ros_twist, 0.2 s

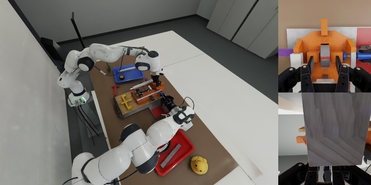R 688 -70 134, -5 100 1, -100 -5 1, 21. L 682 37 177, 21 2 -98, 2 -100 -1, 50. Camera 245 -528 951, 26 55 -79, 90 -43 0

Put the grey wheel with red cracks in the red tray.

right_twist: {linear: {x: 0.000, y: 0.000, z: 0.000}, angular: {x: 0.00, y: 0.00, z: 0.00}}
right_gripper: {position: 0.000}
left_twist: {linear: {x: 0.002, y: 0.000, z: -0.028}, angular: {x: 0.00, y: 0.00, z: 0.00}}
left_gripper: {position: 0.050}
